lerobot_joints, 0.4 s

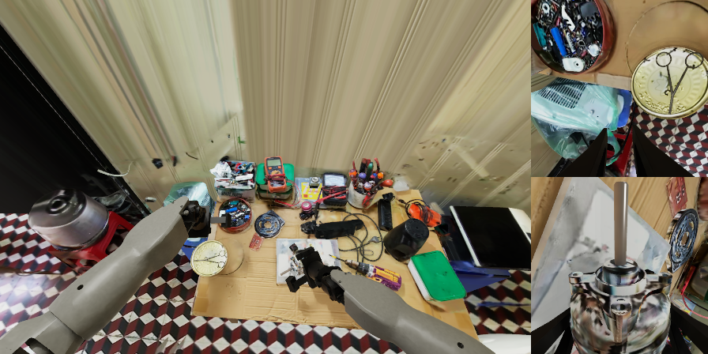R joints -7 -35 56 92 56 -18 28, 448 -60 66, 55 31 -78, 68 38 63, 77. L joints 15 44 -38 -92 -39 30 62, 541 290 161, 25 0 -97, -97 -3 -25, 23. Torso joints -275. Base. Camera 159 63 936, 62 1 -79, 0 -100 -2
{"right_j1.pos": -7.0, "right_j2.pos": -34.7, "right_j3.pos": 55.5, "right_j4.pos": 91.9, "right_j5.pos": 56.2, "right_j6.pos": -18.1, "right_j7.pos": 28.1, "right_grip.pos": 86, "left_j1.pos": 15.0, "left_j2.pos": 44.5, "left_j3.pos": -38.4, "left_j4.pos": -92.2, "left_j5.pos": -39.1, "left_j6.pos": 29.5, "left_j7.pos": 62.3, "left_grip.pos": 25, "t1.pos": -275.0, "forward.pos": 0.0, "left.pos": 0.0, "turn_left.pos": 0.0}

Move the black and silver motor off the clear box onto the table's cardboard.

{"right_j1.pos": -8.0, "right_j2.pos": -33.7, "right_j3.pos": 57.5, "right_j4.pos": 95.8, "right_j5.pos": 57.0, "right_j6.pos": -21.6, "right_j7.pos": 37.4, "right_grip.pos": 39, "left_j1.pos": 15.0, "left_j2.pos": 44.5, "left_j3.pos": -38.4, "left_j4.pos": -92.2, "left_j5.pos": -39.1, "left_j6.pos": 29.5, "left_j7.pos": 62.3, "left_grip.pos": 27, "t1.pos": -275.0, "forward.pos": -0.1, "left.pos": -0.1, "turn_left.pos": 0.0}
